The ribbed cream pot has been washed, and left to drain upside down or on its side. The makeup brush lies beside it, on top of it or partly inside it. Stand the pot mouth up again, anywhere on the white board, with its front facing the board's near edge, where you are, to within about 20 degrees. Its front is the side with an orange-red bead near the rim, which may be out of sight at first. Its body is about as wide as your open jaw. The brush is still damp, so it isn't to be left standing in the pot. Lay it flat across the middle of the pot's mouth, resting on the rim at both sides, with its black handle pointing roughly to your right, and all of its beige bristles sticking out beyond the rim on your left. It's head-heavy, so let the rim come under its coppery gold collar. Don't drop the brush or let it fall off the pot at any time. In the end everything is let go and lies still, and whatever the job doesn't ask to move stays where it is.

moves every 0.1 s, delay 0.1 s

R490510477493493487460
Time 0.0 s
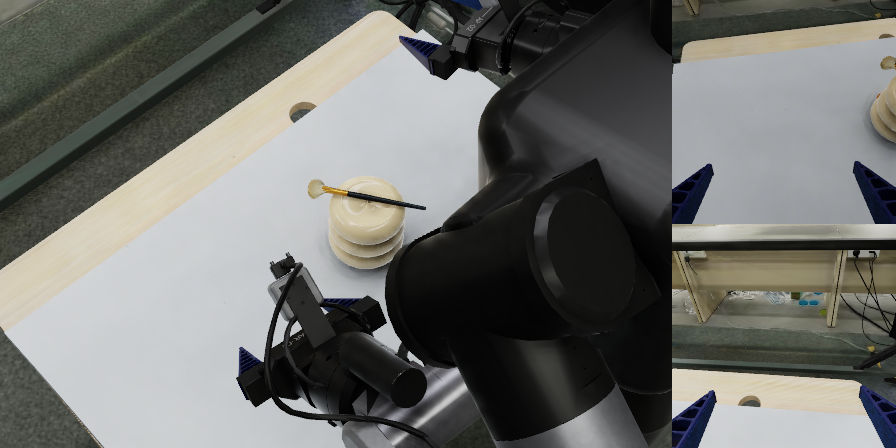C558 R526744482425525561564501577104e627708397 L480750370454559566582500557103e549684274

R480519454486486474460
R472513446487484475460
R472513447488485478460
R474515449489488482472e473506528
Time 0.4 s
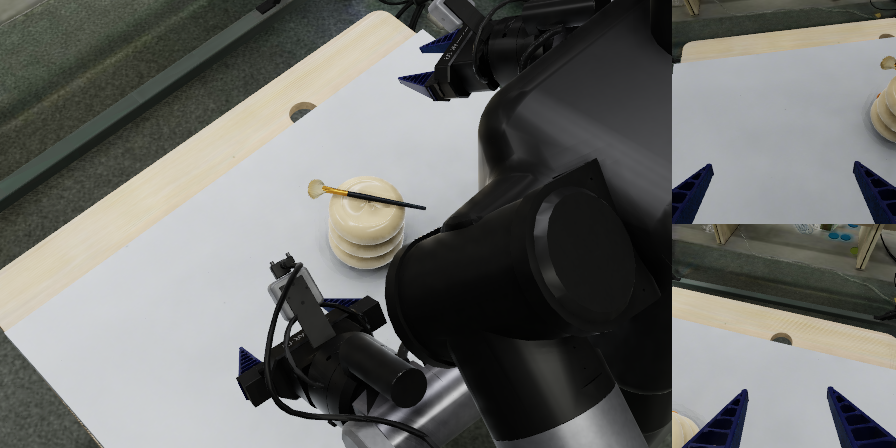C558 R520753464431559541549496587050e624709403 L480750370454559566582500557103e549684274

R474514451491490485488e470505525
R477517451493490485500
R476517450493491486500
R477517450492492486500
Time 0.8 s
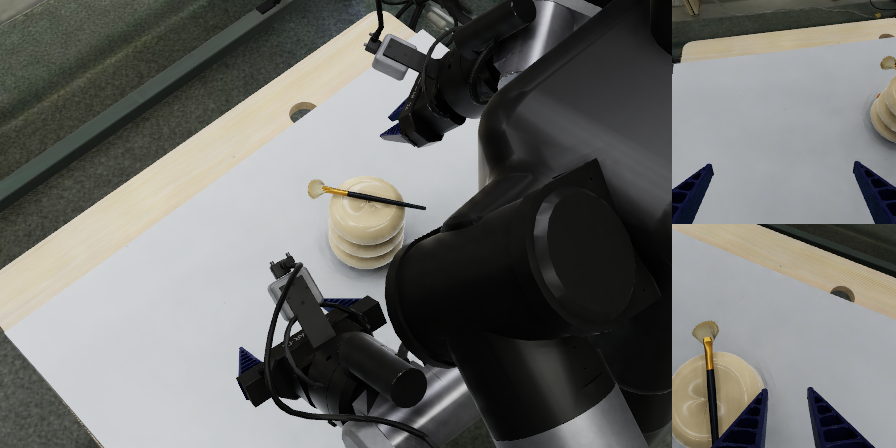C558 R511760443444579524535497594030e610711411 L480750370454559566582500557103e549684274

R477518451492492486500e458497520
R486510472496495492500e477496521
R496502495500497498500
R501501501
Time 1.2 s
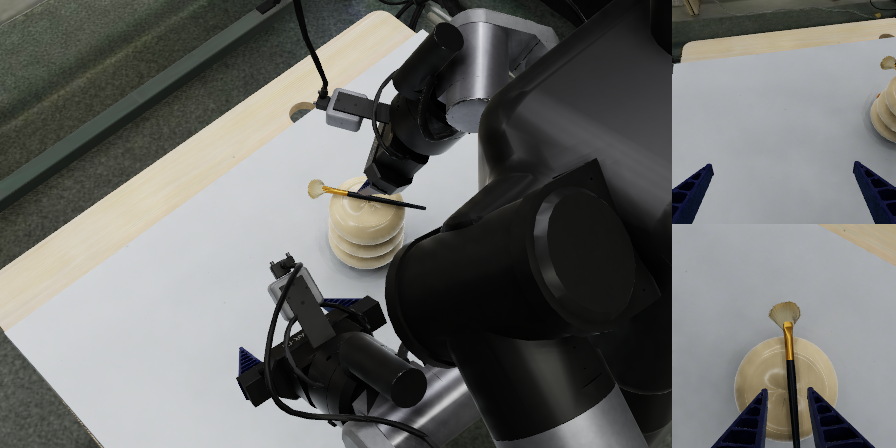C558 R505765428455588512526500596030e597710415 L480750370454559566582500557103e549684274

hold
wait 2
R500503501
R500506502500499500500
R501507501e503496516
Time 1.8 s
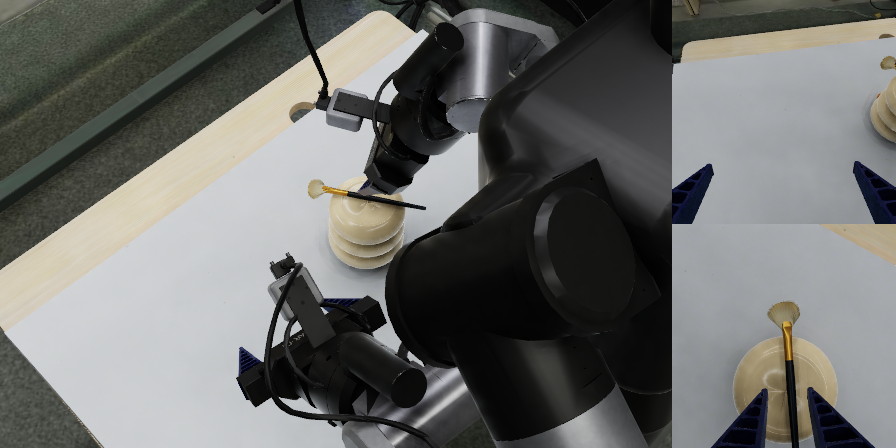C558 R505766428454588512526500597030e597710416 L480750370454559566582500557103e549684274

R501507501e503495520
R499506501501497500500
R499506500
R499506501
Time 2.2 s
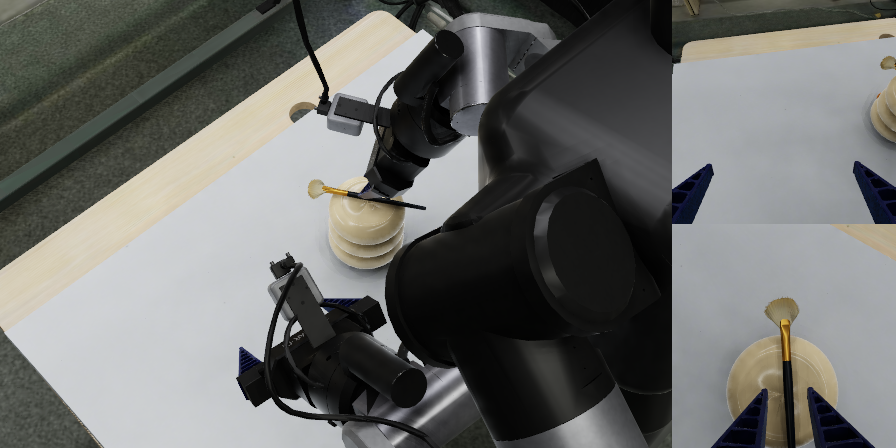C558 R505769429454588511525500597030e598709421 L480750370454559566582500557103e549684274

R499507500500499499500e499496511
R499506500e499495514
R499505501501498500500
R499506500
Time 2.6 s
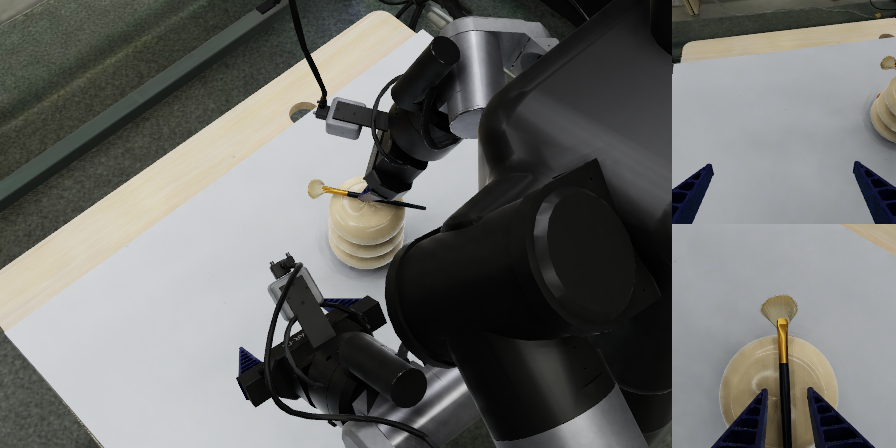C558 R505771429455588511524500597030e598708424 L480750370454559566582500557103e549684274

R500505499
R501505499
R500506499e500497508
R501506499e500496509
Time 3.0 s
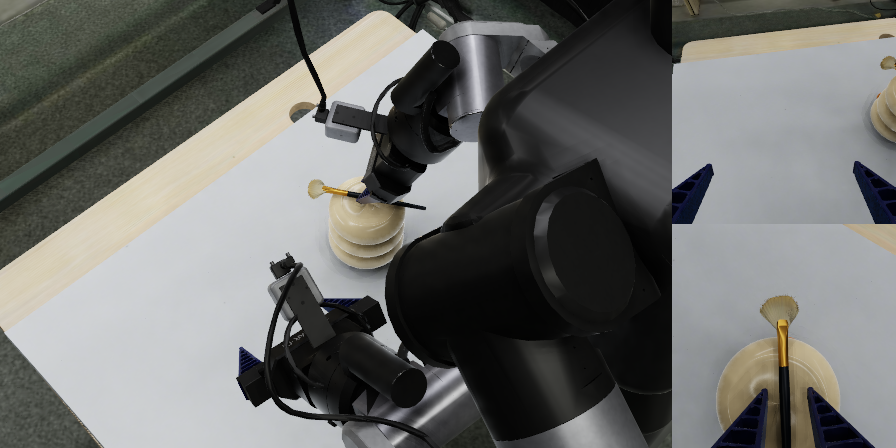C558 R504773429454588511523500597030e598708424 L480750370454559566582500557103e549684274

R500504500
R499503499
R500503499
R499502498
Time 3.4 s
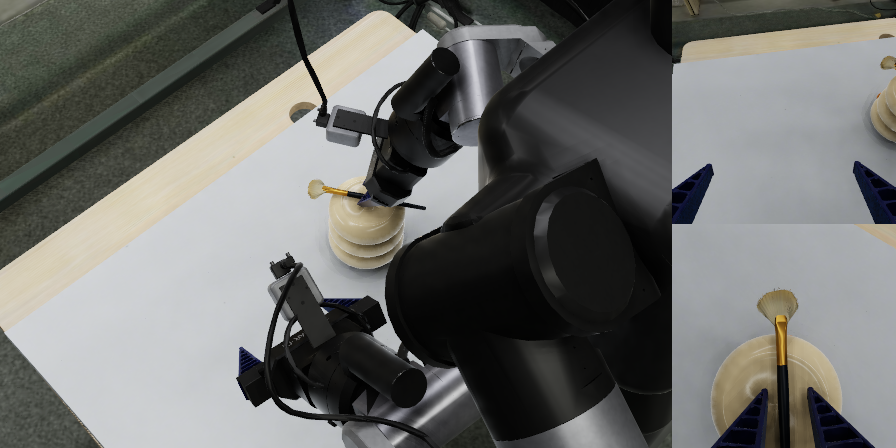C558 R505775430454588511523500597030e598707426 L480750370454559566582500557103e549684274

R500502498
R500500500
hold
hold
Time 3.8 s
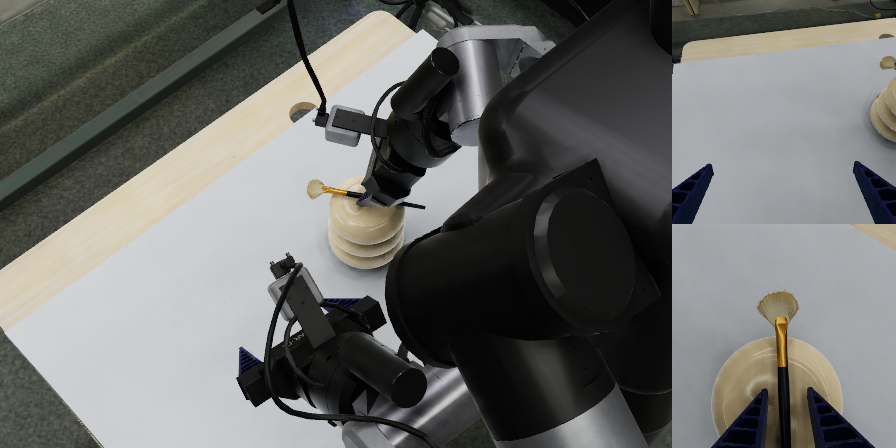C558 R504775430454588511523500597030e598707426 L480750370454559566582500557103e549684274

hold
hold
R501500500500500500469
R501500499500500500470
R500500498500500500484
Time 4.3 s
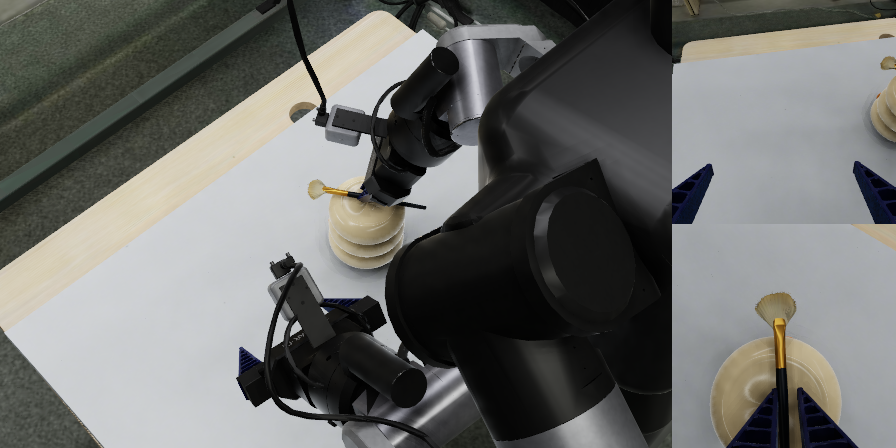C558 R504775430454588511523500597012e598707427 L480750370454559566582500557103e549684274

R500500498500500500494
R500500497500500500494
R500499497500500500494e500497506
R500493497e500496508
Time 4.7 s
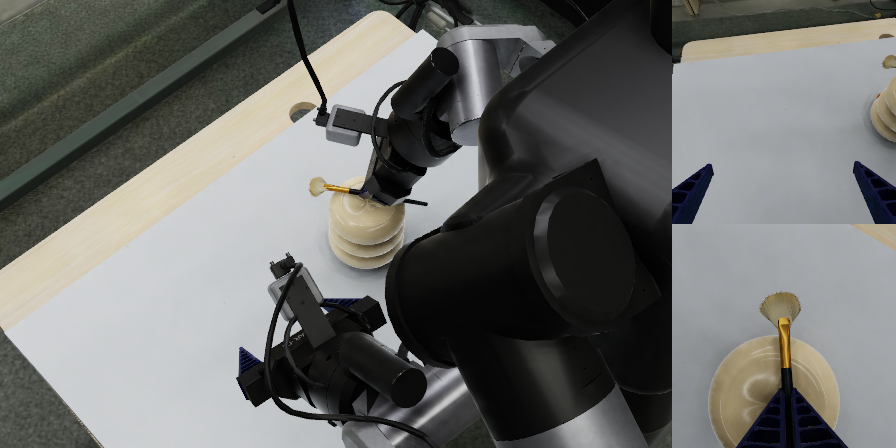C558 R505775430455588511523500597007e598707427 L480750370454559566582500557103e549684274

R499487499
R507481499500496501494
R517478500500492501494
R535481502500486500494
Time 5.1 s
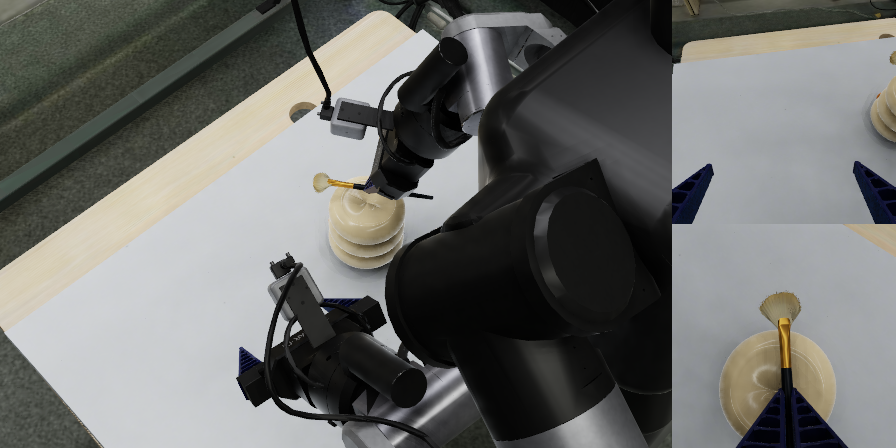C558 R507769429454588509519499598007e602704431 L480750370454559566582500557103e549684274

R547485501500481500494
R554492503500480501494
R555496501499479501494
R553511502500481500494
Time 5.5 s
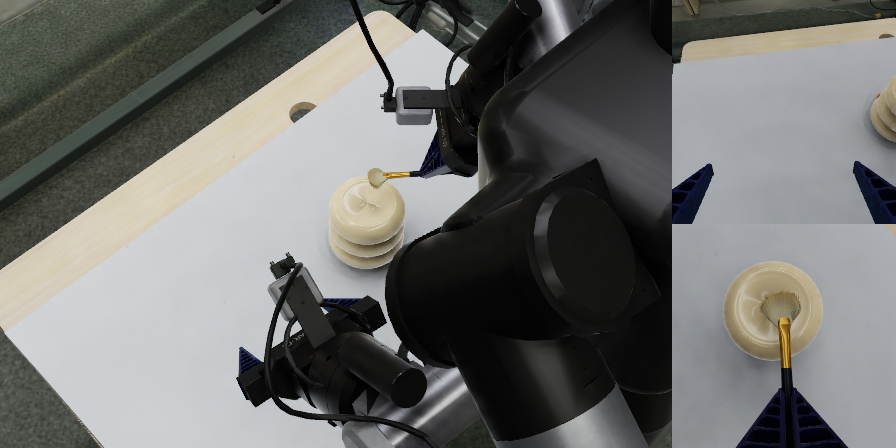C558 R527765431453588495490500599007e620696440 L480750370454559566582500557103e549684274

R547524502500482500494
R545539500499484499494
R543547502500486499494
R540549500500488499494
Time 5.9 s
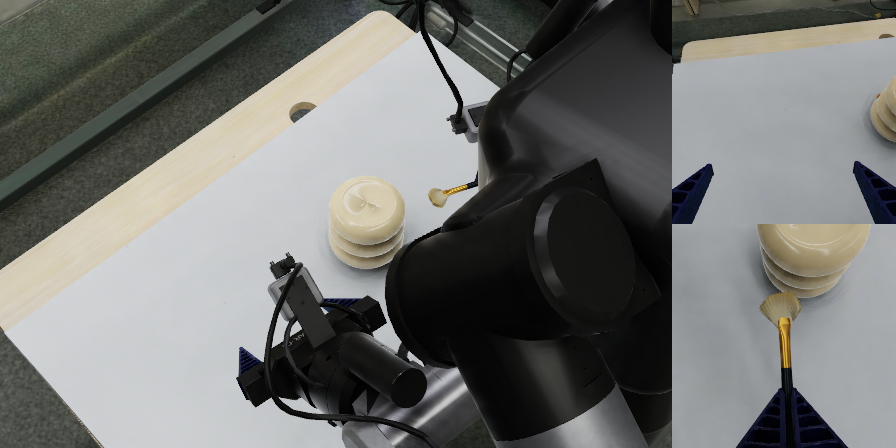C558 R546776433455588483463499593007e634685444 L480750370454559566582500557103e549684274

R537548500500489499494
R527543500499492499494
R518538502500495499494
R506520501
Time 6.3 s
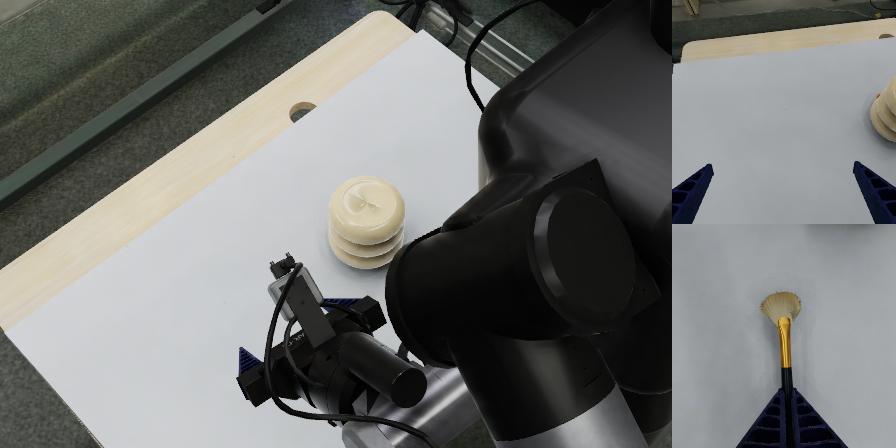C558 R559794433459588476449499586007e635685444 L480750370454559566582500557103e549684274

R502506499
R497499499
R498499498
R498500498
R498500498
R498500498
R498500498
R498500498
R499500498
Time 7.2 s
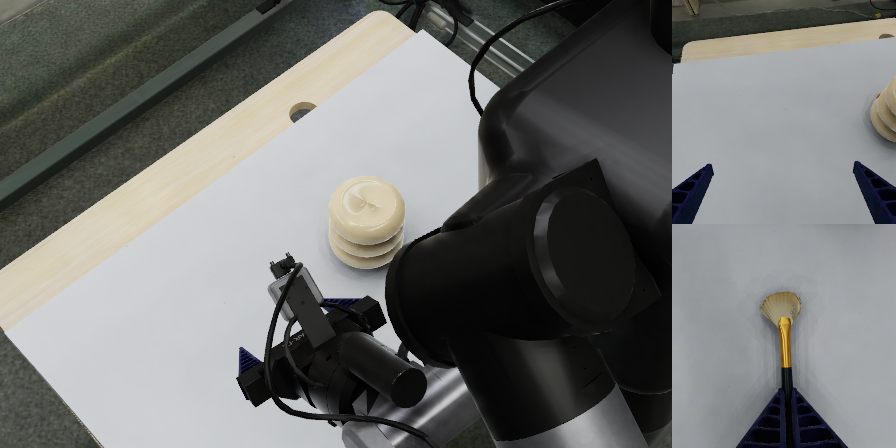C558 R560798434460588476448499586007e633686443 L480750370454559566582500557103e549684274

R499500499
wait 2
R500502499
R500504499
R500505499
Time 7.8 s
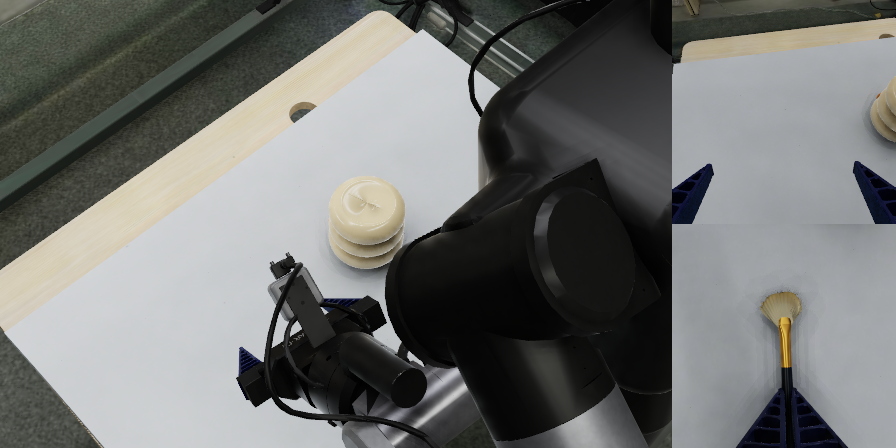C558 R560798433460588476449499586007e633687443 L480750370454559566582500557103e549684274

R499504500
R500504500e495498506
R500504500e494498507
R502504501
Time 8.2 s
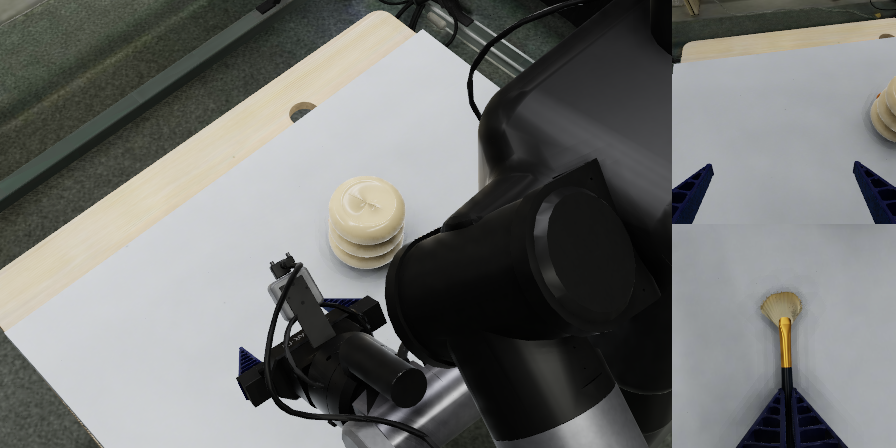C558 R559800433459588476449499586007e632687444 L480750370454559566582500557103e549684274

R500500500
R500500500
hold
hold
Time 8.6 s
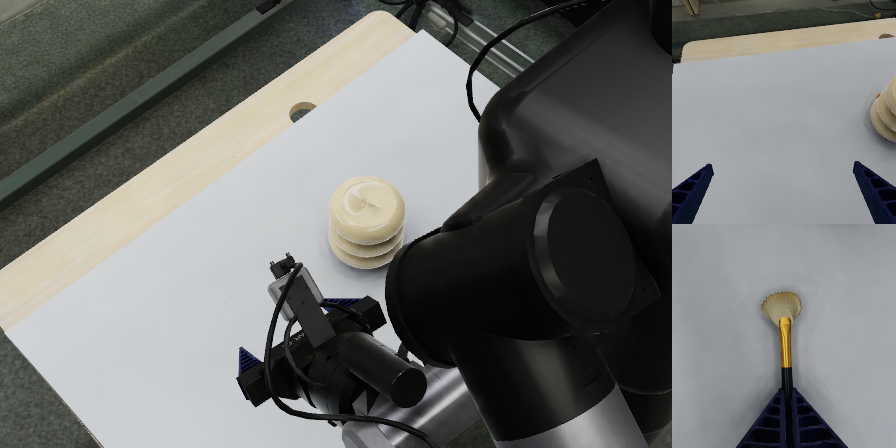C558 R559800433459588476449499586007e631687445 L480750370454559566582500557103e549684274

hold
R500500500500500500540
R500500500500500500540
R500500500500500500540
R501500499500500500540
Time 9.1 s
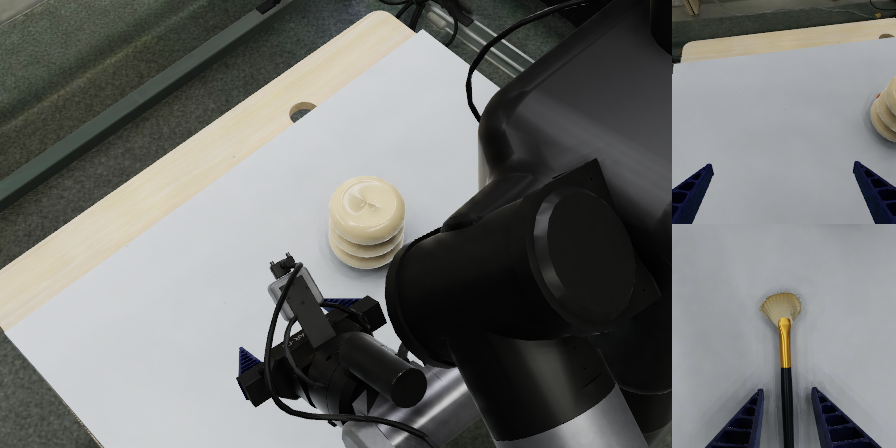C558 R559800433459588476449499586043e631687445 L480750370454559566582500557103e549684274

R501500499500500500540
R501501499499500500538
R501501499499500500522
R501500500500500500509
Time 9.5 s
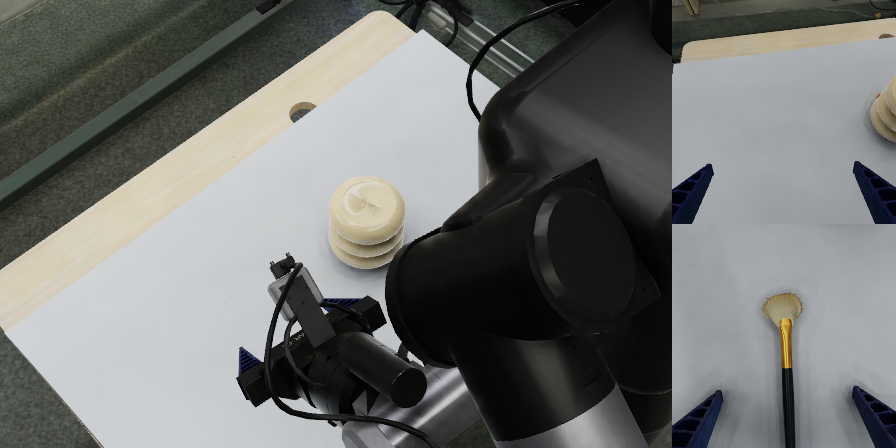C558 R559800433459588476449500586098e631687445 L480750370454559566582500557103e549684274

hold
hold
hold
hold
hold
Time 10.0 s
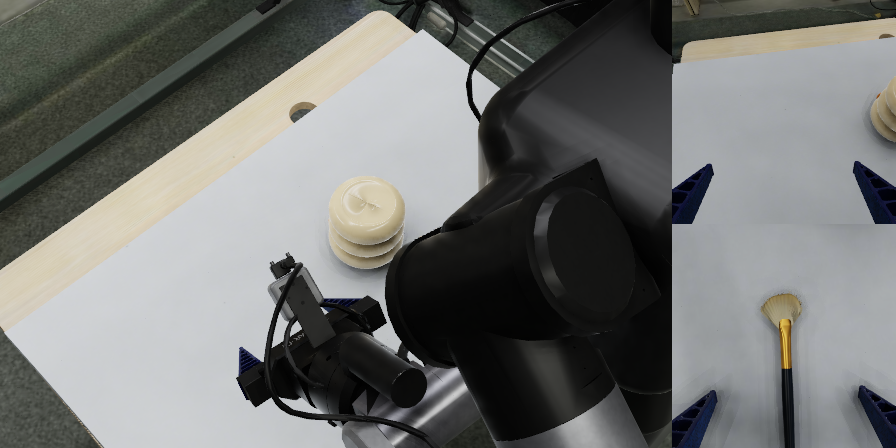C558 R559800433459588476449500586103e631686445 L480750370454559566582500557103e549684274

hold
R500487500
R500473500
R492463501500502503500
R486460499499504505500
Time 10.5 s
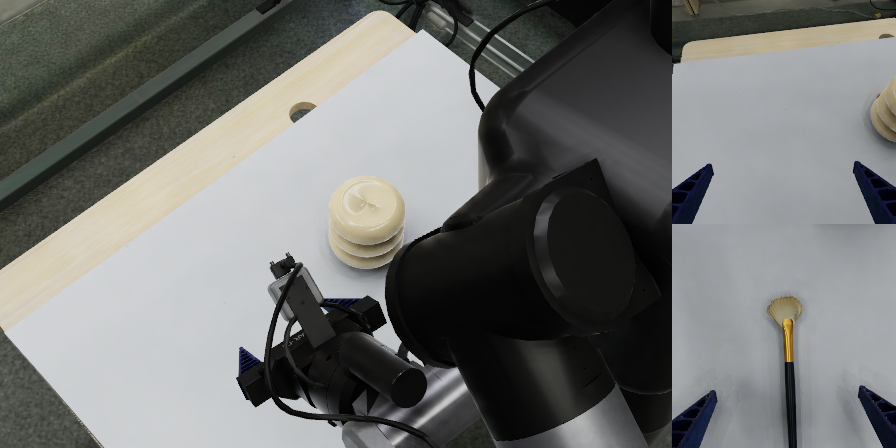C558 R560793433459588476449500586103e634683446 L480750370454559566582500557103e549684274

R472465497497509511500
R458472496496514517500
R449480494495518521500
R443484493494521523500
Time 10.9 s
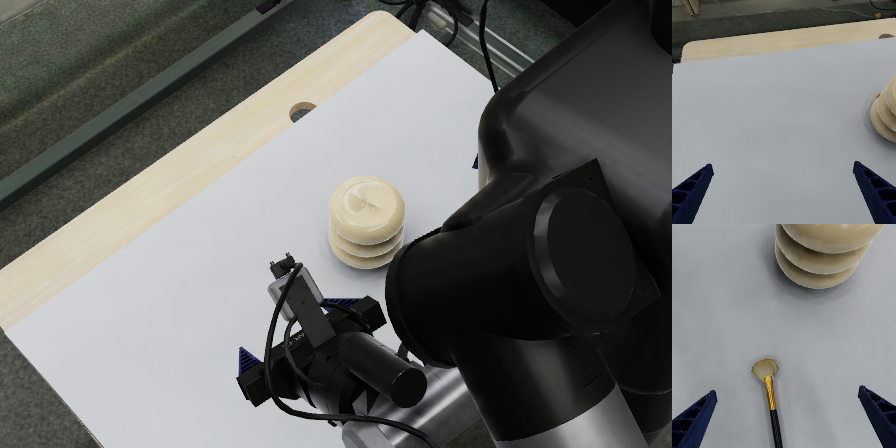C558 R546780431440577480464496593103e639682442 L480750370454559566582500557103e549684274

R443486495493522523500
R444486496493522523500
R469493499496513513500
R494500501499504503500
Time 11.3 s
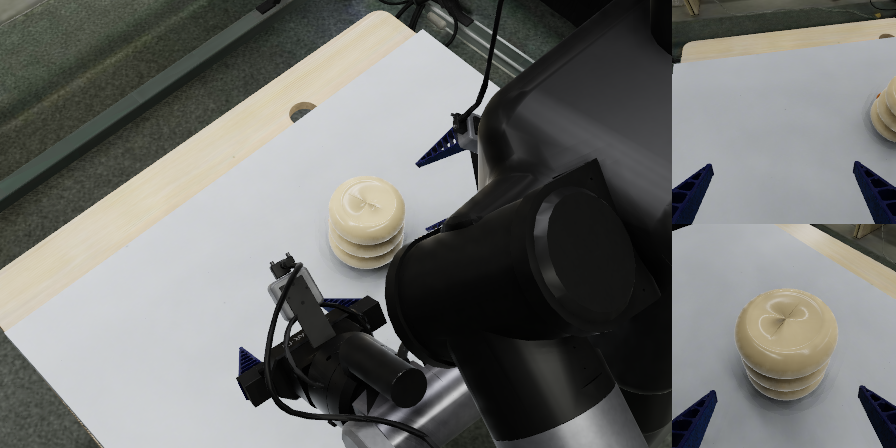C558 R524774427415552494493500600103e638696427 L480750370454559566582500557103e549684274

R501501504
R500500502
R499499502
R499499502
R499499502
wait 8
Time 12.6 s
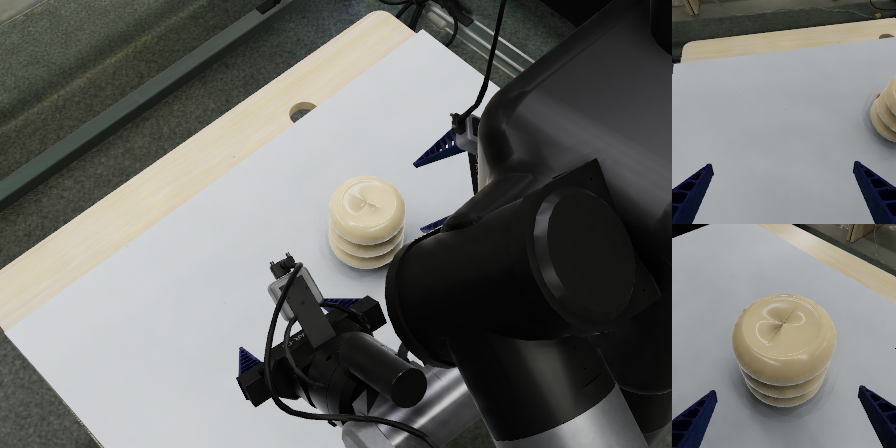C558 R523774428414551496495500600103e636698425 L480750370454559566582500557103e549684274

R484509499
R469519498
R467521497
R472520499
R475517499
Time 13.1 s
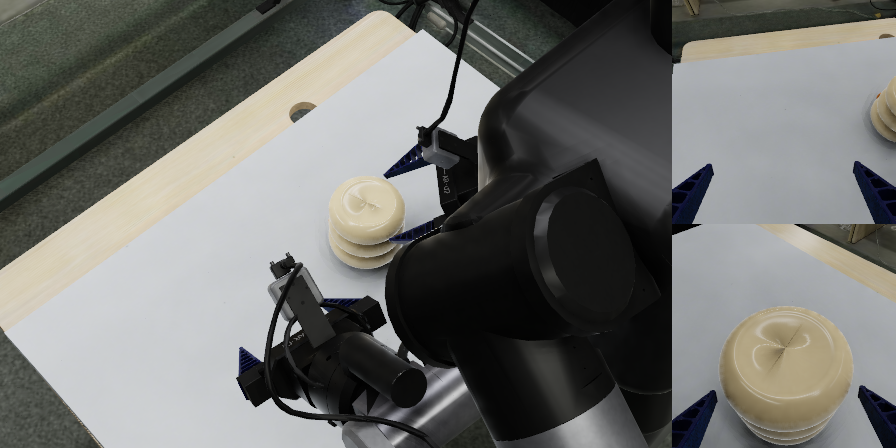C558 R512780427414551496496500600103e626703424 L480750370454559566582500557103e549684274

R478515499
R489509499
R498503499
R501502499
